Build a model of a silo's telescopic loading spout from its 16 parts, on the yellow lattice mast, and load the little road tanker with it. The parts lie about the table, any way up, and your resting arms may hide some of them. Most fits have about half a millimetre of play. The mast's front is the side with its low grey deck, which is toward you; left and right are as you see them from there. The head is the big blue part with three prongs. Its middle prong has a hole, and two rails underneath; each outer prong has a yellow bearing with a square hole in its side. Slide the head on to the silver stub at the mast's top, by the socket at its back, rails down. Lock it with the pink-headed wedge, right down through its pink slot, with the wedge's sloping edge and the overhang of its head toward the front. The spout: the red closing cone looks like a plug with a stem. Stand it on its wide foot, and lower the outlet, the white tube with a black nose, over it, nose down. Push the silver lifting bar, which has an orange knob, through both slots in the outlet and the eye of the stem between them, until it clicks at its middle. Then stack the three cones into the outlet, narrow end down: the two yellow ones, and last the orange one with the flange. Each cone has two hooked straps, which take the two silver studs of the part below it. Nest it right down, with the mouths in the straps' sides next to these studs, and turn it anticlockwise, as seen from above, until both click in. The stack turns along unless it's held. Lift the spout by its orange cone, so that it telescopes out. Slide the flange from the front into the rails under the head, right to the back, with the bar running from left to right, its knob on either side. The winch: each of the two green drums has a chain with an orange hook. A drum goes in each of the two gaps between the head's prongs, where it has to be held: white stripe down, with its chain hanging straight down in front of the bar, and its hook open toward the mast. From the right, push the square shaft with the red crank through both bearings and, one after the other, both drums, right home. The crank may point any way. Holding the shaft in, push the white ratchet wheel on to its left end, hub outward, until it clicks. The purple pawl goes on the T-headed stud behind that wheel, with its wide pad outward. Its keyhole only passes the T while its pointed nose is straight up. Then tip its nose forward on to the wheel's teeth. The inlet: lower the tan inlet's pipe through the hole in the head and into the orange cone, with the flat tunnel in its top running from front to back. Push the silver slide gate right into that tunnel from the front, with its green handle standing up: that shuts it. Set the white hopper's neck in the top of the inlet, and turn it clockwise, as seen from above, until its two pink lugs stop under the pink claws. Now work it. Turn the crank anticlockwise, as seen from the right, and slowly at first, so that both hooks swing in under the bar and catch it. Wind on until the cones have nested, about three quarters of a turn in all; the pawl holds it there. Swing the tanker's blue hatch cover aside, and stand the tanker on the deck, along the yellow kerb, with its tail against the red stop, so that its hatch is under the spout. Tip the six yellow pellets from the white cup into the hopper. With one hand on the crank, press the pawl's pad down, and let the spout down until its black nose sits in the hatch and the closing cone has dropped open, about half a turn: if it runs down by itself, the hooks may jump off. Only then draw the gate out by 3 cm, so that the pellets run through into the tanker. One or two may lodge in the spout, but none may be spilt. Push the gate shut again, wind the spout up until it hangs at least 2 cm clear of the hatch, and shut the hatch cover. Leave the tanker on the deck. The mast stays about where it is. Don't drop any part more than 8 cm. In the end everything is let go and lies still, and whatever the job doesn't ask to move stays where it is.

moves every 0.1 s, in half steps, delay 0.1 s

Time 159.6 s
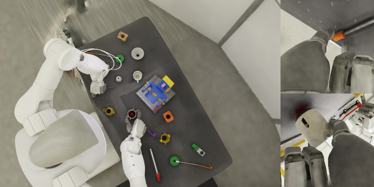C582 R485816261466571562412500452053e498742151 L422826304484598508516511402032e414702321

L497508501
L500506500500500500491
L500508500500500500491
L499508502
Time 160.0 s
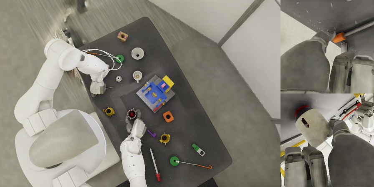C582 R485816261466571562412500452053e498742151 L422827304484598508516510402024e415703321

L499504502
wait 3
L500498500
L500496500
hold
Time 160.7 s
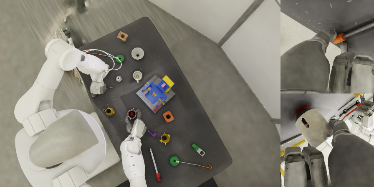C582 R485816261466571562412500452053e498742151 L422828304484598508516510402022e415704321

hold
hold
L498498499
L500498500500500500478
L500500500500500500478
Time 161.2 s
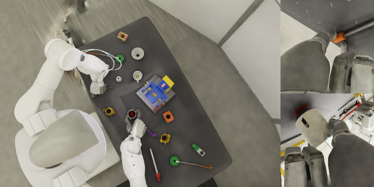C582 R485816261466571562412500452053e498742151 L422827304484598508516510402016e414703321

L500500500500500500492
L500500500500500500492
L500500500500500500492
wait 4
L500472500
L500444500
L513450499498480499492
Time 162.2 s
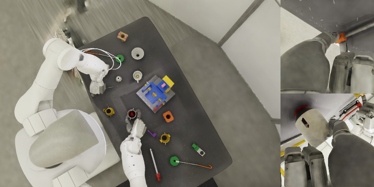C582 R485816261466571562412500452053e498742151 L422823304483598508516510402010e413700321

L524466496497462498492
L529478495495450497492
L534484496495444497492
L535486494494442498492
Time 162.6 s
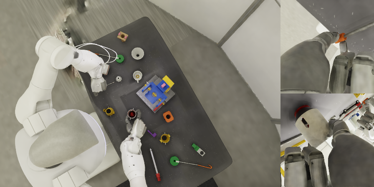C582 R485816261466571562412500452053e498742151 L427816303484599500545507411010e409694320

L533486493494444498492e449498524
L532486495495444497492e440498526
L533484493495442497492
L535484494494442498492
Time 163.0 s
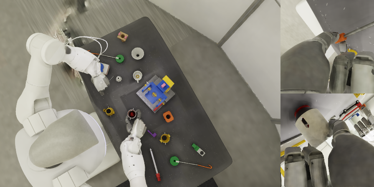C582 R485816261466571562412500452053e498742151 L434813301488599489578503437010e400693324

L535486494494442498492
L532486495497442498492
L532486495497444498492
L533486493495444497492
